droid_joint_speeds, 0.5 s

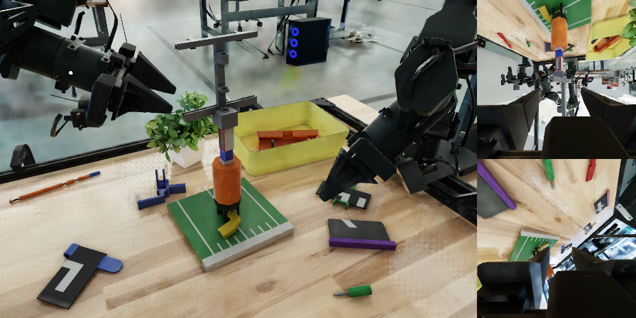R joints 29 80 45 -18 27 -106, -99 -117 139, 13 69 -72, -62 61 48, 34. L joints 27 83 58 -10 43 -155, 74 49 249, -35 -84 -41, 93 -37 -1, 63. Camera -391 168 452, 75 -37 -55, -45 -89 0

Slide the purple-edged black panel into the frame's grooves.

[0.14, 0.02, 0.00, -0.78, -0.58, -0.22, 0.54, 0.00, 0.00, 0.00, 0.00, 0.00, 0.00, 0.20]
